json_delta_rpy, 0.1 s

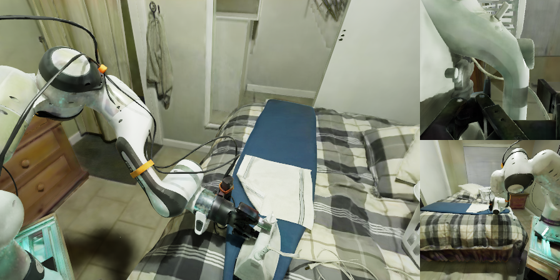R 556 -256 147, 40 -92 -5, 0 -5 100, 58. Camera 214 -405 714, 52 62 -59, 78 -63 2

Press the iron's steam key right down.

{"arm": {"position": {"x": 0.7, "y": 4.4, "z": 0.6}, "rotation": {"roll": 3.8, "pitch": 1.5, "yaw": 0.1}, "grip": 0.82}}
